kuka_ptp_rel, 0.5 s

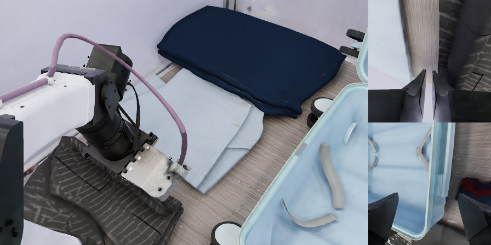R joints -14 70 53 -32 -38 5, 306 -276 170, 65 47 -60, 13 -84 -52, 88. L joints 27 66 37 -44 11 116, 219 419 62, 35 -3 -94, -94 0 -35, 7. Camera -115 -12 698, 52 46 -72, 65 -76 -1

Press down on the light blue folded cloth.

L: PTP_REL {A1 -0.12, A2 0.22, A3 0.06, A4 0.01, A5 0.05, A6 -0.02}
L: GRIP(0.0)
